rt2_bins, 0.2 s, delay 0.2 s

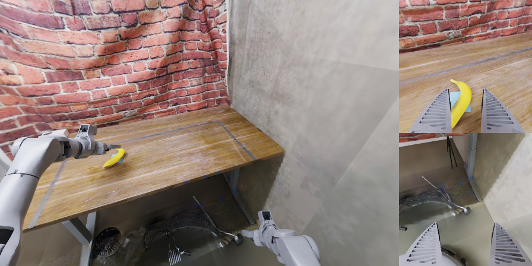R 439 -232 -212, 50 -1 -86, 1 -100 2, 119. L 711 508 123, 79 0 -62, 0 -100 0, 74. Base. Camera 49 23 643, 83 2 -56, 1 -100 -3

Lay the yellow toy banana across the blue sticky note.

1 128 128 128 128 128 128 1 128 128 128 128 128 128 97 128 128 128
